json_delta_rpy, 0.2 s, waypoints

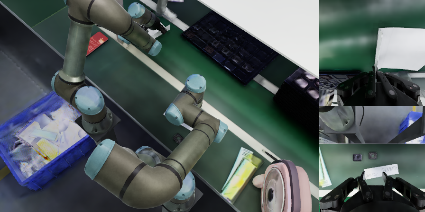R 266 -90 113, 0 -1 -100, 0 100 -1, 62. L 621 395 37, 56 -10 -82, 14 99 -3, 2. Camera -274 -411 1418, 34 32 -89, 69 -73 0

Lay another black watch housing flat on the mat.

{"right": {"position": {"x": -0.4, "y": -0.5, "z": 0.0}, "rotation": {"roll": 0.3, "pitch": 0.0, "yaw": 0.1}}, "left": {"position": {"x": 2.8, "y": -0.1, "z": 26.0}, "rotation": {"roll": -0.2, "pitch": -0.3, "yaw": 0.1}, "grip": 0.00}}
